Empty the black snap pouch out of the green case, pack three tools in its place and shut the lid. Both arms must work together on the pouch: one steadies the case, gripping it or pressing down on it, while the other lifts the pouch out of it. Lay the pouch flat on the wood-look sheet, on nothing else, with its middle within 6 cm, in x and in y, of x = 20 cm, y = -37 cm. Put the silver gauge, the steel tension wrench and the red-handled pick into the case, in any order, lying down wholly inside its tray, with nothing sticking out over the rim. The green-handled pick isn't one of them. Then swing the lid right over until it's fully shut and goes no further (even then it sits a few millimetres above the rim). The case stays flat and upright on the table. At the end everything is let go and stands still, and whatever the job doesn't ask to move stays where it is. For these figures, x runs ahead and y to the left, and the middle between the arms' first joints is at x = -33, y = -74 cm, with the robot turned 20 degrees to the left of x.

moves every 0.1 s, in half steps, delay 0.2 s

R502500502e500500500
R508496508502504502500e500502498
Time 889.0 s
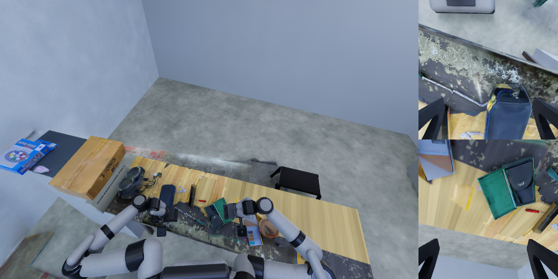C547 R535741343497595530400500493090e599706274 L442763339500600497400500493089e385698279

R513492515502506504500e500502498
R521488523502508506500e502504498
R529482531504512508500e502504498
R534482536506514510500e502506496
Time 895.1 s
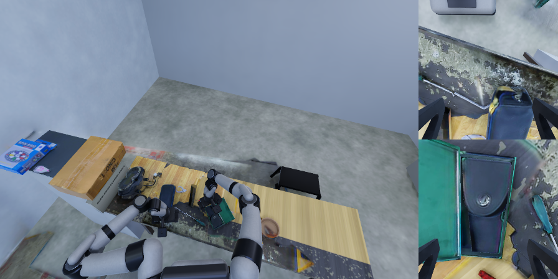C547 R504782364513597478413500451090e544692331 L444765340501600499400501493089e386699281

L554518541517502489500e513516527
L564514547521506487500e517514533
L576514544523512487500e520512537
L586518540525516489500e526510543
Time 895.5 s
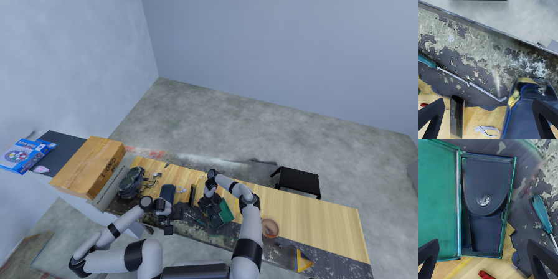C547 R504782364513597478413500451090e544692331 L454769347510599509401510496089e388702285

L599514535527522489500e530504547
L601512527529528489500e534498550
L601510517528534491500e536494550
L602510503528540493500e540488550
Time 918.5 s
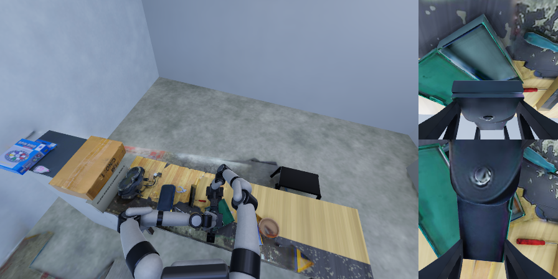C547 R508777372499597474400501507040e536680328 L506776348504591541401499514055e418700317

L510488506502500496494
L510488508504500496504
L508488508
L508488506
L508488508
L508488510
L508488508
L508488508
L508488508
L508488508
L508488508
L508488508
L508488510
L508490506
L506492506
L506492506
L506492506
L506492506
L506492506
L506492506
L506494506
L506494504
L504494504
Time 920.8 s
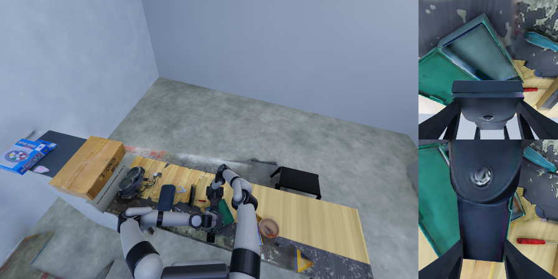C547 R509777373499597475400501507040e537680328 L506776348505591542401499513055e418700317

L504494504
L504496502
L504496502
L504496502
L504496502
L504496502
L504496502
L504496502
L502496502
L502498502
hold
R498502500500498500523
R498502500500498500523
R498502500500500500514
R504502498 L496500500
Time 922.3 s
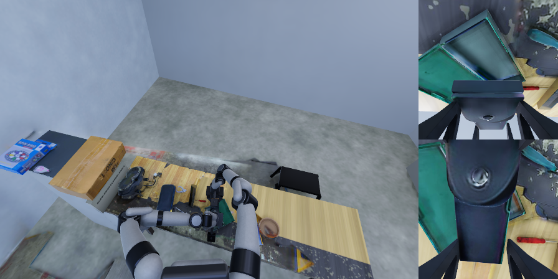C547 R508777372500597475400501506060e536680328 L507776349506591542401501514055e418700317

R506502500
R504502500
hold
R508480506
R512456511
R534452504
R552454502506500500500 L498504498
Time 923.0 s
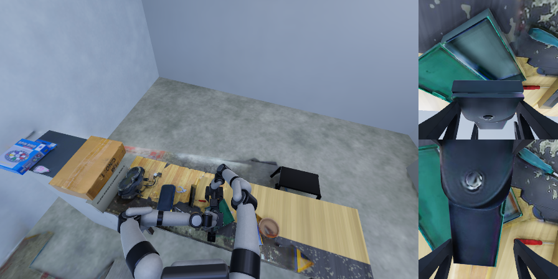C547 R508776372499596473400501506061e537679328 L507775349506591542401500513055e418700317

R569474487506502498500 L498504498
R575490475506500498500 L498504498
R555496486506502498500 L498504498
R557492489506502498500 L498504498
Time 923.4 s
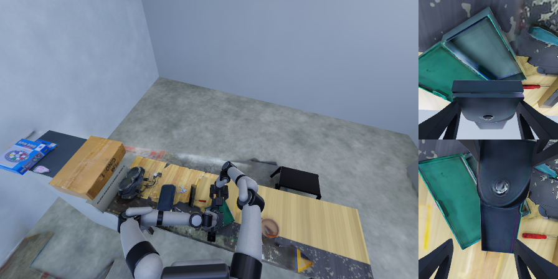C547 R518769369499597476400500505061e543672324 L507775349506591542401500513055e418700317

R563492483508502498500 L498504498
R553496486506502498500 L498504496
R558494491506504498500 L498504496
R559494483508500500500e552482468
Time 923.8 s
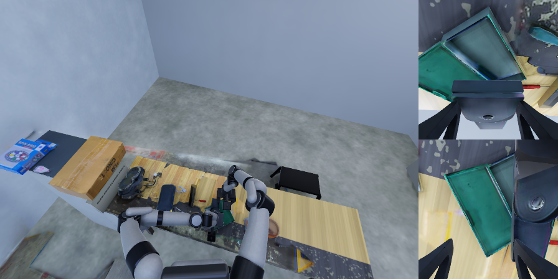C547 R528769365499598478400501506061e550667320 L507775349506591542401500513055e418700317

R551496484506500498500e547488474
R552494492506504498500
R542494492508502500500
R545496484
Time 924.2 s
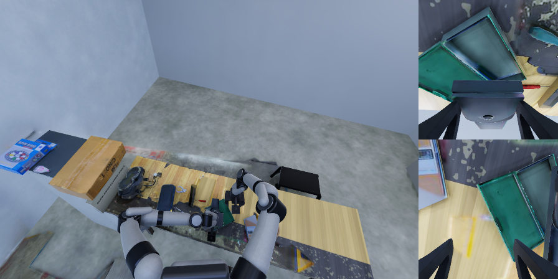C547 R538768361500598481400502506061e558664315 L507775349506591542401500513055e418700317

R536492496
R530496495
R524496493504500500500
R526498491e529498481
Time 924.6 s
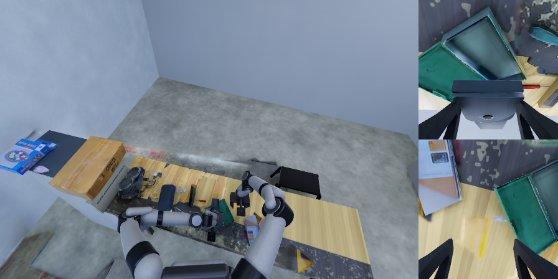C547 R543768359499599483400500506061e562663312 L507775349506591542401500513055e418700317

R528496495e527500483
R522496499
R518500495
R514500497502498498500
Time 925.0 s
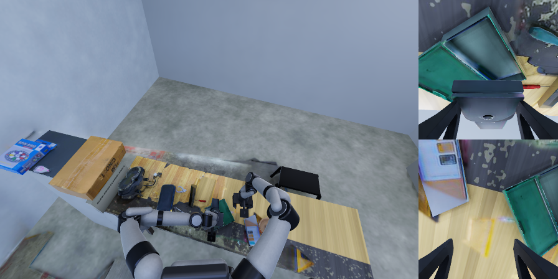C547 R547767358499599485400500507061e565663309 L507775349506591542401500513055e418700317

R518500495
R516498497
R512498499
R508498498
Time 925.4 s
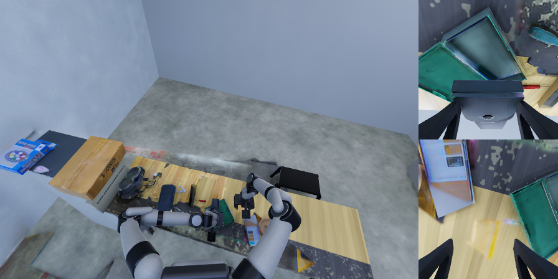C547 R549767357500599485400501506061e566663308 L507775349506591542401500513055e418700317

R506498500e510500492
R506498500
R506498502
R506500498
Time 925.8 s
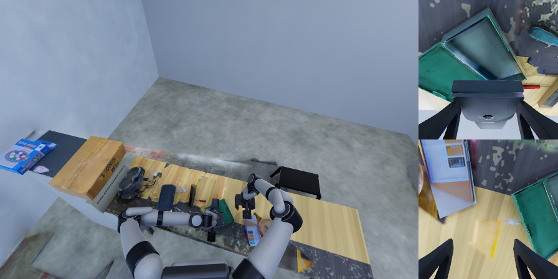C547 R549767357499599486400500507061e567663308 L507775349506591542401500514055e418700317

R506500498
R506500498
R506500500
R508500500
R508500500
R508498500
R508498500
R508498500
R508498500 L500500508500498500500e502500502
R508498500 L497500528502494502500e506502504
R504498500 L495502556506488502500e512504509
L492500586508482500500e517506513
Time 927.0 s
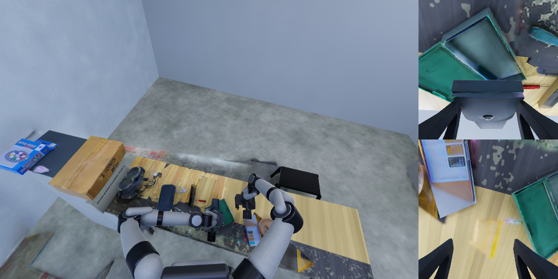C547 R550767357499599486400500507061e567663307 L506776350505590543401499513055e419700318

L489496606510478500500e521508515
L482492623512474501500e527510517
L478492631510470498500e531512519
L470490637510466496500e535512520
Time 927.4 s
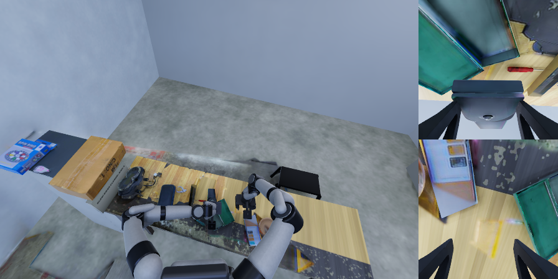C547 R550767356500599486400501506061e567663307 L502775372496586550400496498055e422701320

L462486634508462496500e539512520
L456488628506460494500e541512520
L446490620504458492500e543512520
L439496605502456492500e543510518
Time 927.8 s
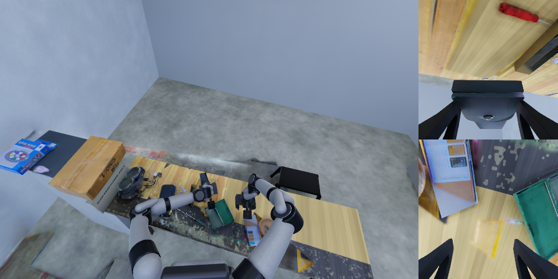C547 R550767356500599486400501506061e567663307 L493773400482583553404498471055e429703324

L436502589498456490500e543510516
L437512569496458490500e543510514
L436520549494460490500e540508512
L441530531490462490500e538506510
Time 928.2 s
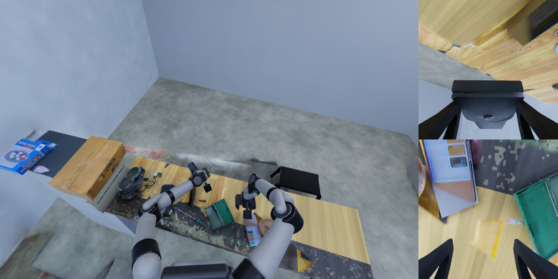C547 R550767356500599486400501506061e567663307 L477773420469583546419502442055e437705327

L445534518491464488500e536506510
L456536504490470490500e532504507
L466536494488474489500e528504505
L474532491490478492500e524502505
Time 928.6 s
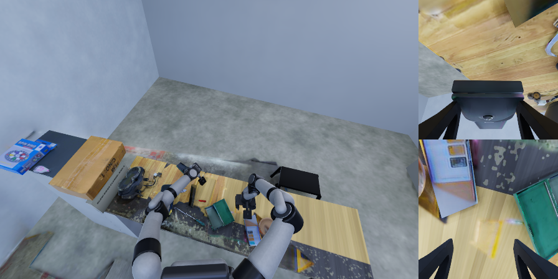C547 R550767356500599486400501506061e567663307 L463779424463587532436501423055e444706329

L486524489492484494500e518502503
L498516492496492494500e510502502
L502504498e504500500
hold
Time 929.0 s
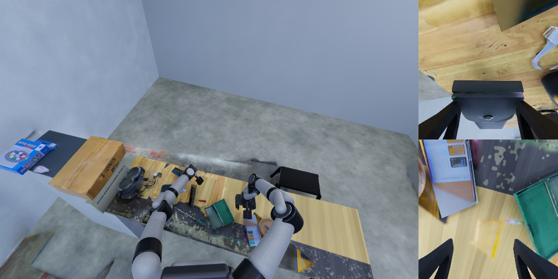C547 R550767356500599486400501506061e567663307 L458785422463590523446499416055e448706330

hold
hold
hold
hold
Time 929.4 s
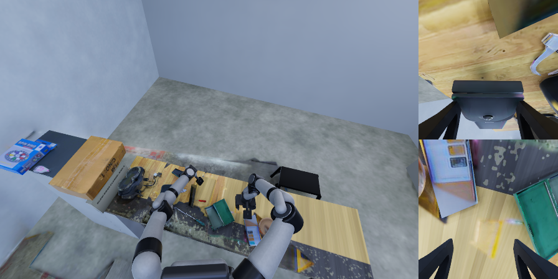C547 R550767356500599486400501506061e567663307 L459785422464591523446500416055e448707330

hold
L498512500
L496524502
L498528504
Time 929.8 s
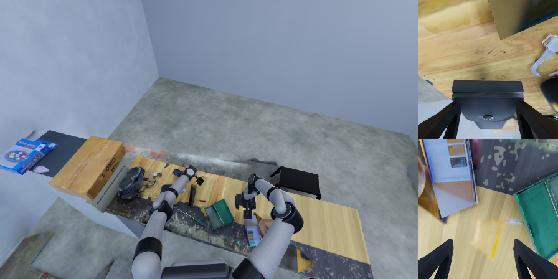C547 R550767356500599486400501506061e567663307 L458786422464591523446500416055e449707330

L506532500
L508532498
L506532500
L504532500
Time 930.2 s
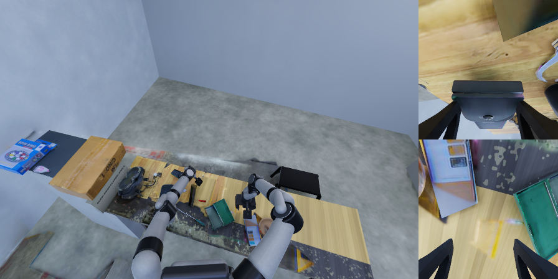C547 R550767356500599486400501506061e567663307 L456791423464590523447501415055e452710330

L508526496
L510520494
L510512500
L508508500498502500516
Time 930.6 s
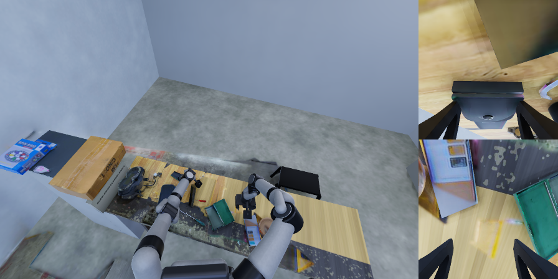C547 R550767356500599486400501506061e567663307 L455796423463590523447500415055e453714330

L506508496498502500516
L506506494498500500511
hold
hold
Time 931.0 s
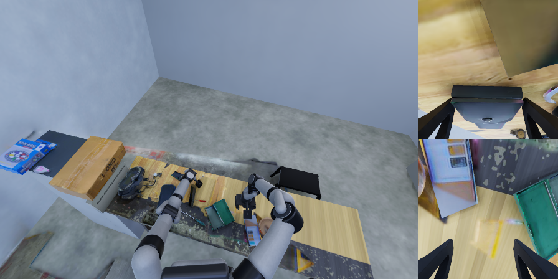C547 R550767356500599486400501506061e567663307 L457797423464590523446500416069e453716330

hold
hold
L500486500
L500474502
L496468502
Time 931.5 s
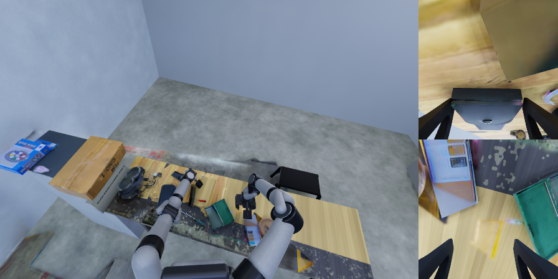C547 R550767356500599486400501506061e567663307 L458798422464591522446500416069e453715330

L490460508
L486468503
L488472503
L490470502
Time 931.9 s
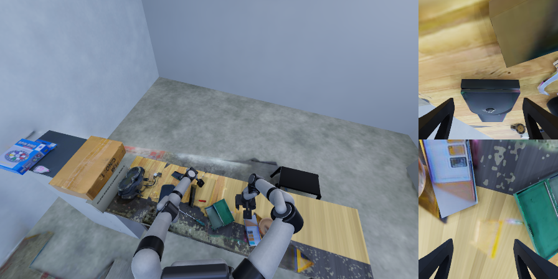C547 R550767356500599486400501506061e567663307 L459792422465591522446499416069e453710330

L490468502
L488464501e466484496
L488470501e464492496
L492486500
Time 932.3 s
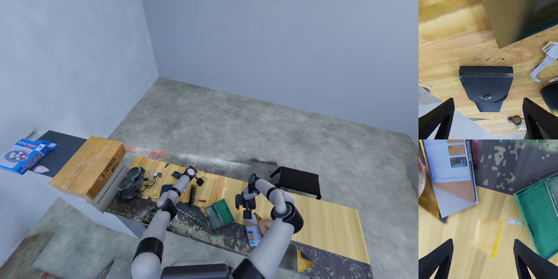C547 R550767356500599486400501506061e567663307 L458786422464591522446499416069e452705330

L490498500
L492500498
L494502498
L492502498
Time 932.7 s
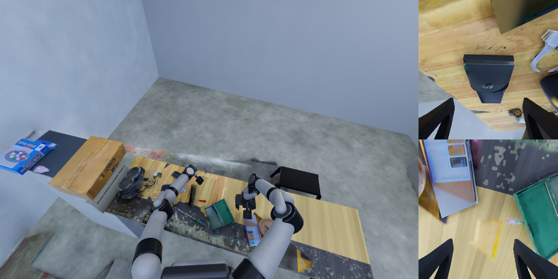C547 R550767356500599486400501506061e567663307 L458784422465591523446500416069e449704330

hold
hold
L492498502500502500500e494498500
L476490505500508500500e484492499
L453480510498516500500e468484497
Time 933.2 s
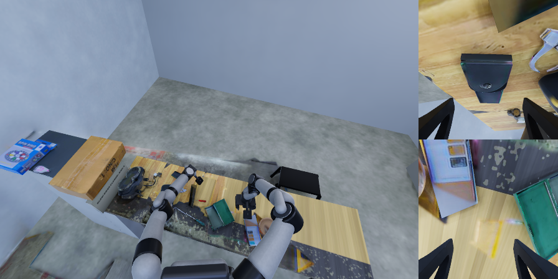C547 R550767356500599486400501506061e567663307 L457784422464591523446500416069e447703330

L435466515500522500500e454476494
L419454514500526498500e444470491
L412444506498528498500e439462487
L410442496496528496500e437460483
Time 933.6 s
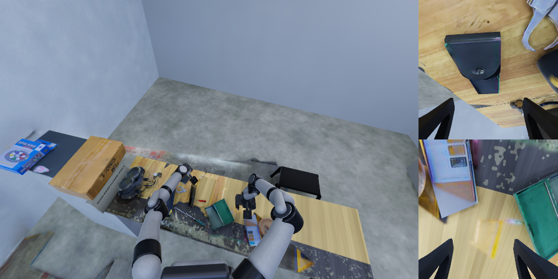C547 R550767356500599486400501506061e567663307 L447779424468591526434499425069e440700329

L416440488496526494500e439458479
L425440481496522494500e445460477
L439444477496520494500e453462478
L455456480496516494500e465470480
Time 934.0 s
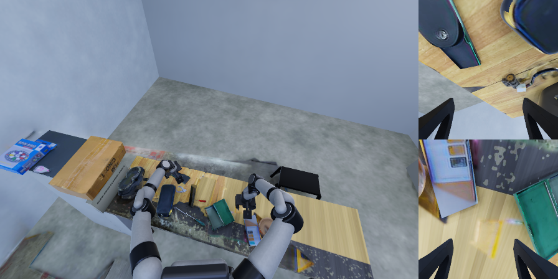C547 R550767356500599486400501506061e567663307 L431768421476593528421498439069e430693326

L473476485498510496500e479482487
L490488496e490492494
L502498496
L506500498
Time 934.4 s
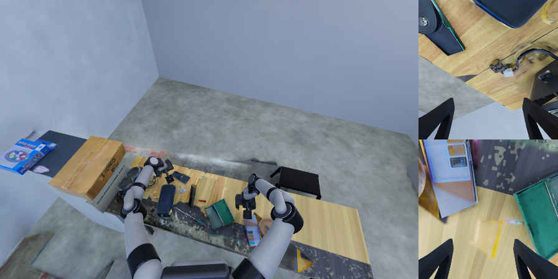C547 R550767356500599486400501506061e567663307 L424762419480594528417499445069e424688323

hold
hold
hold
R494504504502498500500e498502502
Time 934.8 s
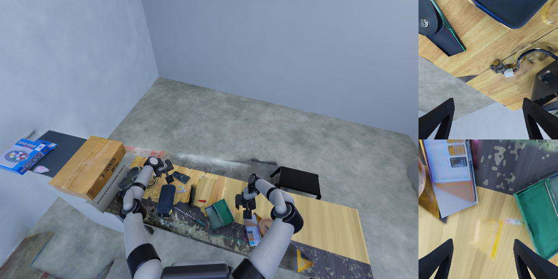C547 R550767356500599486400501506061e567663308 L424762418481594529416499445069e424688323

R479512513502488498500e489508516
R453522524502474496500e476518533
R422534534502460496500e460532552
R398544537504452498500e449542560
R374550536504446500500e439552563
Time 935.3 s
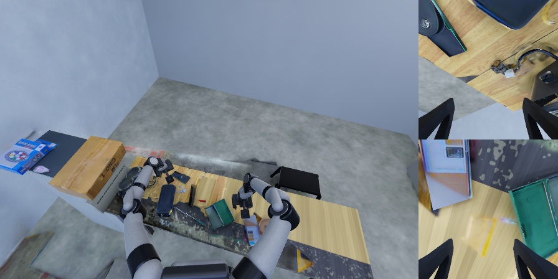C547 R543770361506599488401504489061e563666313 L425762418481594529416500445069e424688323

R347554529504442504500e429560563
R323554522506440508500e419566558
R309550511507442512500e416568550
R304538501509446516500e416568540
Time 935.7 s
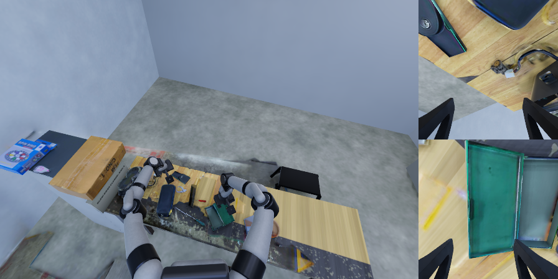C547 R515780369508600498413506451061e550677324 L424762418481594529416500446069e424688323

R304526489509452518500e417564528
R315516479507458518500e419558520
R333506476505466518500e425552513
R361498474505474516500e440540505
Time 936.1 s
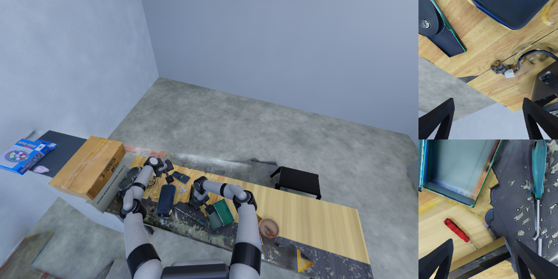C547 R476784370497600508435504424061e535688331 L424762418481594529416500446069e424688323

R397496477503482512500e456528502
R441500485500490508500e472518501
R478502493e488508499
R498504496
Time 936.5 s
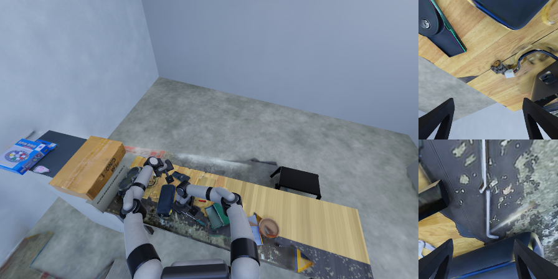C547 R455783367487599511446502416061e525694332 L424762418481594529416500446069e424688323

hold
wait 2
R496526502498500500494
R492546504498500500494
R490538500500500502490
